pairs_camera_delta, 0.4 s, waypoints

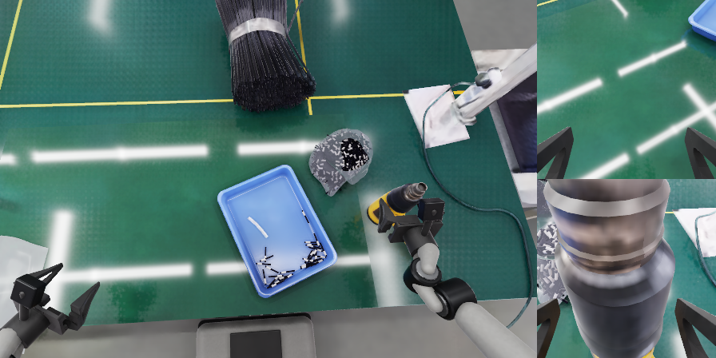R 318 55 737, -8 -73 68, 100 -6 5, 89. L -401 207 638, 31 -52 80, 91 41 -8, 88. Camera 852, 3 -32 -95

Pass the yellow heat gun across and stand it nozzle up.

R: position x=+1 y=-5 z=-4 rotation rx=+0.2 ry=+0.0 rz=+0.2 grip=-69 | L: position x=+0 y=+0 z=+0 rotation rx=+0.0 ry=+0.0 rz=-0.1 grip=+1
